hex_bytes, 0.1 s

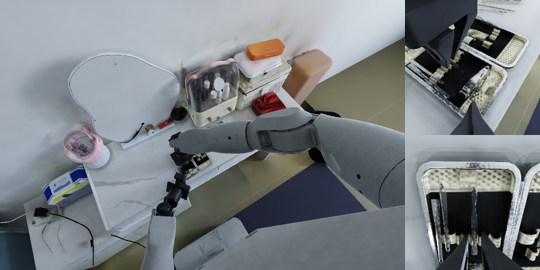R -87 945 338, 1 100 -1, 83 0 55, 14. L -80 943 255, 34 49 81, 92 0 -39, 0. Base. Head -28 62. Camera 966, 0 89 46, 100 0 0

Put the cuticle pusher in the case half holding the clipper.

800800800800800800C77800800800800800800FFF800800800800800
